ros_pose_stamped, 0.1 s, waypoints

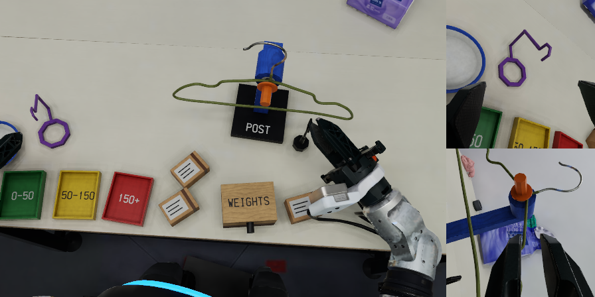R 345 -79 181, 55 80 23, 5 -31 95, 16. L 202 391 119, 85 6 -53, 40 -72 56, 81. Camera 82 -9 712, 34 10 -94, 27 -96 0
right_pose: {position: {x: 0.3445, y: -0.0785, z: 0.1811}, orientation: {x: 0.244, y: 0.569, z: 0.771, w: 0.150}}
right_gripper: {position: 0.0160}
left_pose: {position: {x: 0.2021, y: 0.3907, z: 0.1193}, orientation: {x: 0.806, y: 0.338, z: 0.460, w: 0.154}}
left_gripper: {position: 0.0814}

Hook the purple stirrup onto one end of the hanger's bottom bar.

right_pose: {position: {x: 0.3472, y: -0.0861, z: 0.1816}, orientation: {x: 0.247, y: 0.568, z: 0.771, w: 0.150}}
right_gripper: {position: 0.0167}
left_pose: {position: {x: 0.2235, y: 0.3714, z: 0.0715}, orientation: {x: 0.833, y: 0.301, z: 0.463, w: -0.017}}
left_gripper: {position: 0.0825}
